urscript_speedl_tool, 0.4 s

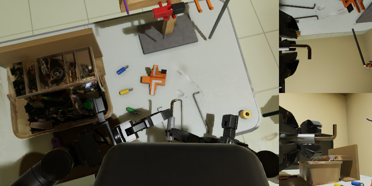R 99 658 32, -91 -24 33, -23 97 6, 21. L 82 651 90, 89 18 42, 23 -97 -6, 30. Camera 780, 0 97 23, 100 0 0

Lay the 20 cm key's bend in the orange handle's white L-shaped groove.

speedl(in_tool([0.000, 0.000, 0.000, 0.00, 0.00, 0.00]), a=5) # right
rq_move(255) # right
speedl(in_tool([-0.001, -0.001, 0.019, 0.00, 0.00, 0.00]), a=5) # left
rq_move(166) # left
